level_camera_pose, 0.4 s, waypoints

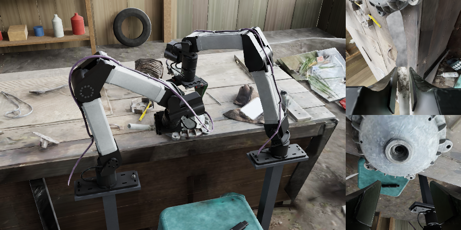R 74 684 1172, -8 99 11, 81 0 59, 87. L -49 696 1004, -10 73 68, 12 68 -72, 20. Camera 812, 0 54 84, 100 -1 0
R519671543492599511581500559087 L488674501490573568512568428020

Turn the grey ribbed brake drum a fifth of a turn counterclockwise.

R520667547490598518584498555087 L478676505518578560526555421000
